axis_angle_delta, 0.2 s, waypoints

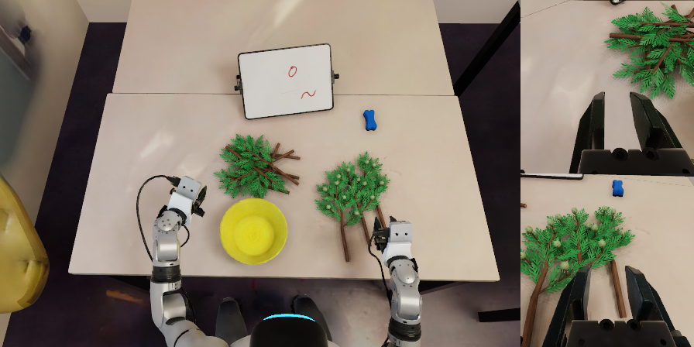R 336 -251 91, 93 6 -37, 7 -100 3, 33. L 417 229 87, 82 -26 -51, -37 -92 -14, 24. Camera 59 41 1008, 40 3 -92, 3 -100 -1

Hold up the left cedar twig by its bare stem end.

right position: -2.9 2.9 -0.5; rotation: 0.03 0.94 0.35 5.7; gripper: 3.3
left position: -1.7 -1.7 0.4; rotation: 0.21 0.51 -0.83 7.1; gripper: 2.2
